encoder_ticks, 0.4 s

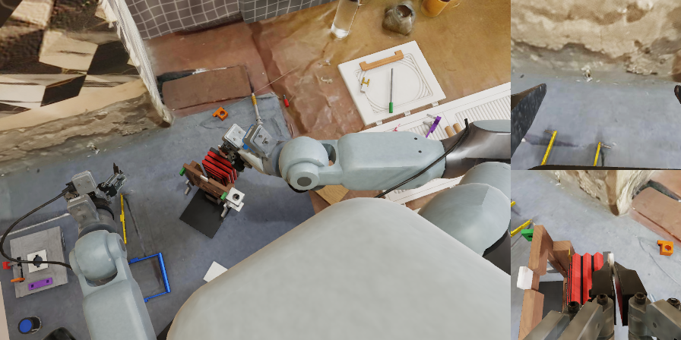R joints -47 39 -26 121 66 -33 37, 425 -84 281, 61 32 -72, 46 -89 0, 4. L joints 69 -74 -25 -102 -13 37 0, 551 220 253, 82 -10 -56, -14 -99 -3, 101. Camera 98 18 1202, 25 -15 -96, -52 -85 0
1514,2492,1753,3424,2797,1677,2468,4,2838,1208,1768,888,1898,2464,2047,101

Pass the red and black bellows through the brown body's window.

1530,2541,1699,3441,2800,1674,2542,0,2838,1208,1768,888,1898,2464,2047,101
